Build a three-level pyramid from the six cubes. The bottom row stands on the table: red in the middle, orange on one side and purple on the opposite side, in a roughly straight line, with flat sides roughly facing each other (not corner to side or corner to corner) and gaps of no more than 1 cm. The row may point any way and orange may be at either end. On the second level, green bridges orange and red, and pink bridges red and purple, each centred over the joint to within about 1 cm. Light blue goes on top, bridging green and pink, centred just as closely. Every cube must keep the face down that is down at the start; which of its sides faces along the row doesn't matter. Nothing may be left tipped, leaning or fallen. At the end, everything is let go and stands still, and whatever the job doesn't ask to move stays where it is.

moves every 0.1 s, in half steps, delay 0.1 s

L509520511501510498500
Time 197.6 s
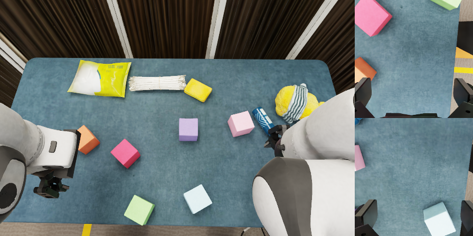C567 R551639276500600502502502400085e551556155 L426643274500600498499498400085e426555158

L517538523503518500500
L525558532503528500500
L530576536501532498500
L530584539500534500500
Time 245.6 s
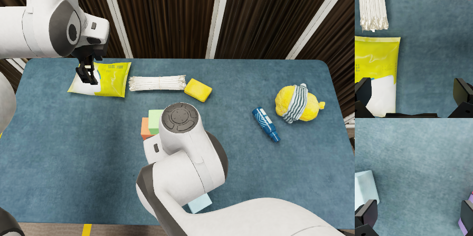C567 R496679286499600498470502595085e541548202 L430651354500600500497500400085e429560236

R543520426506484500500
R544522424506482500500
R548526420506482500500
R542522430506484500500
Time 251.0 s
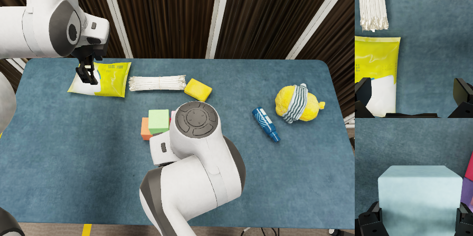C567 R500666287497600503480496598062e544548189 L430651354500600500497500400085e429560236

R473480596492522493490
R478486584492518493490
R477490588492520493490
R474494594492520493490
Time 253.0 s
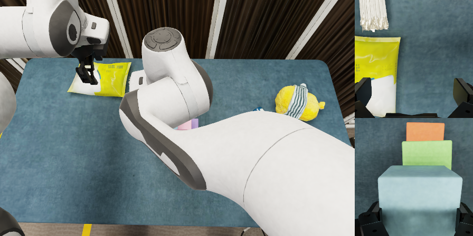C567 R487663321498600500501500600061e540554223 L430651354500600500497500400085e429560236

R503528524500504494490
R502522523501504496490
R503518521501504496490
R503514521501506496490
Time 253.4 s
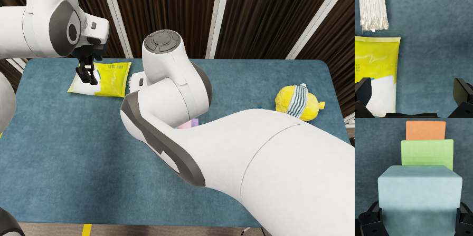C567 R487665321498600500501501600061e540555225 L430651354500600500497500400085e429560236

R504514520501506496490
R504514520501506496490
R503512518
R501510514
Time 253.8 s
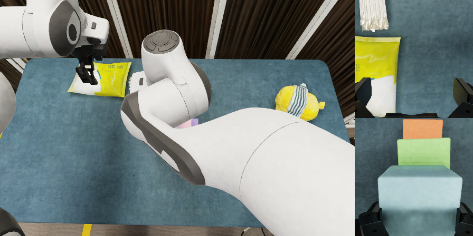C567 R487666322499600500502500600061e540555226 L430651354500600500497500400085e429560236

R501506508
R502502504
hold
R501496498
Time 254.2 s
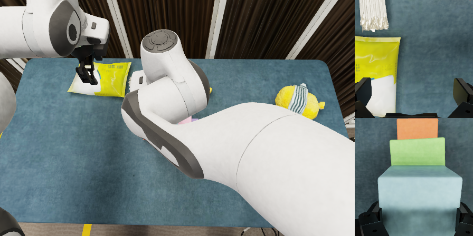C567 R487667324500600500504500600061e539557228 L430651354500600500497500400085e429560236

R503496497
R501496496
R501496496
R501496496
R501496496
R501498496
R502498494
R503500497500498500514
R506504500
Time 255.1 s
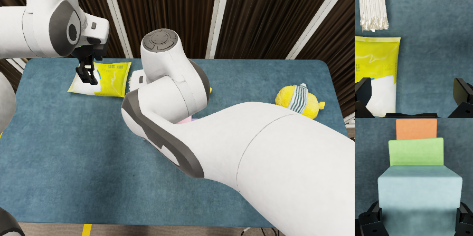C567 R487667324499600500504500600061e539557228 L430651354500600500497500400085e429560236

R506506500500498500507
R506506500
R504506498
R503506497
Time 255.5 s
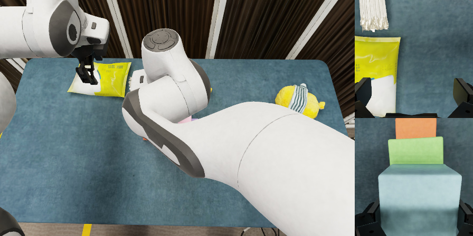C567 R487667325500600500504500600068e540557228 L430651354500600500497500400085e429560236

R502506494500498500517
R502506494498498499517
R502466494500498500514
R502424494500498500505
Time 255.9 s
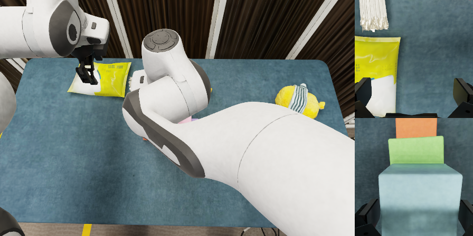C567 R487667325500600500504500600080e540557228 L430651354500600500497500400085e429560236

R502396467
R500380439
R497388402
R496402375
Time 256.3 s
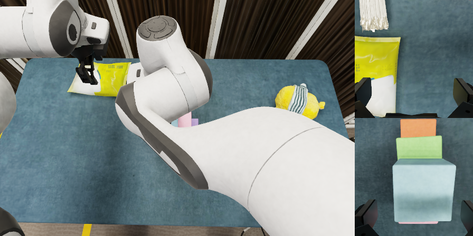C567 R487655322501600501504499600085e540553221 L430651354500600500497500400085e429560236

R501436388
R505462412
R508482438
R504492456
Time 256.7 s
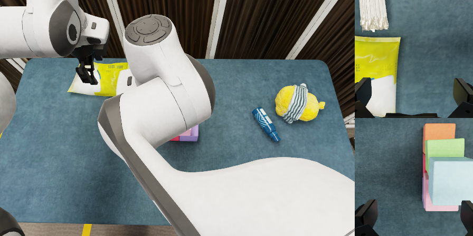C567 R487644309502600502503498600085e541549207 L430651354500600500497500400085e429560236

R502494464496498505500
R497492466496498505500
R496490468496498505500
R495492472496498505500
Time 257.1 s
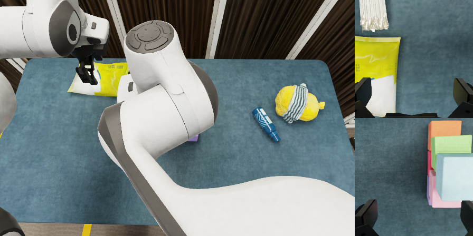C567 R488643306502600502504498600085e542549203 L430651354500600500497500400085e429560236

R494492476496498505500
R494494479496498505500
R493496481495498506500
R494496482495498506500
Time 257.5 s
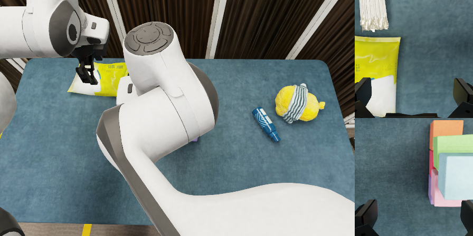C567 R488643305502600502503498600085e542548202 L430651354500600500497500400085e429560236

R496496486
R499496492
R501498496
hold
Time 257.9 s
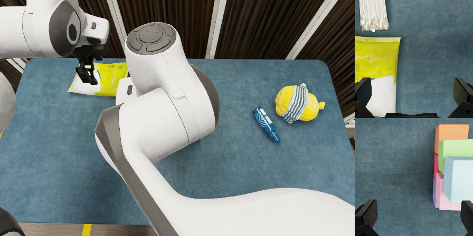C567 R487642303500600500503500600085e542548201 L430651354500600500497500400085e429560236

hold
hold
hold
hold
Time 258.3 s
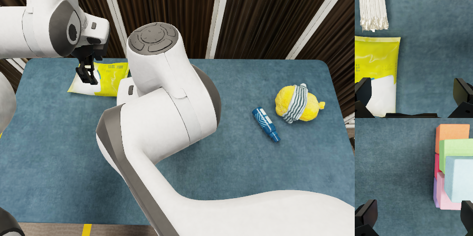C567 R487642302500600500503500600085e542548200 L430651354500600500497500400085e429560236

hold
hold
hold
hold
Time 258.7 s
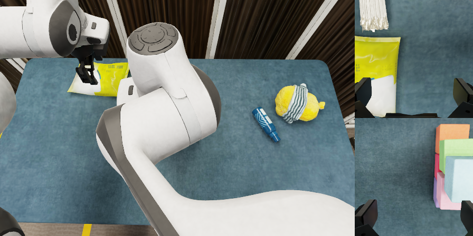C567 R487642302500600500502500600085e542548200 L430651354500600500497500400085e429560236

hold
hold
hold
hold
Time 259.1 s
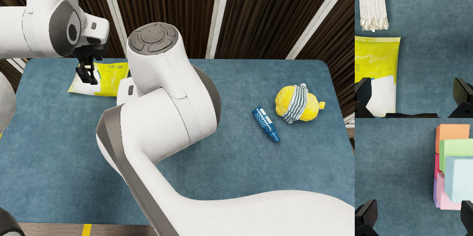C567 R487642302500600500502500600085e542548200 L430651354500600500497500400085e429560236

hold
hold
hold
hold
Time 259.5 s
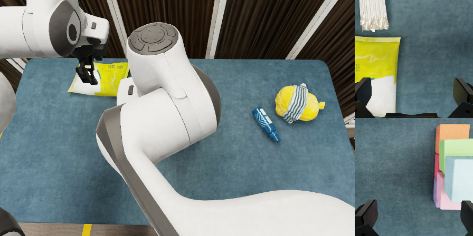C567 R487642302500600500502500600085e542548200 L430651354500600500497500400085e429560236

done
